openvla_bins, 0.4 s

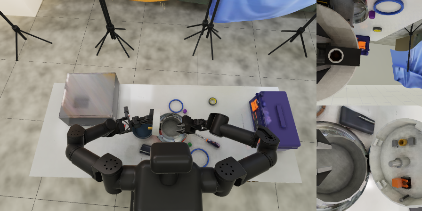R 140 158 1275, -68 22 70, 15 -89 43, 28. L -51 89 1264, 96 -24 14, 2 -46 -89, 34. Camera 1404, 0 -38 -92

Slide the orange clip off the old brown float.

98 99 126 137 88 137 67 128 128 128 128 128 128 0
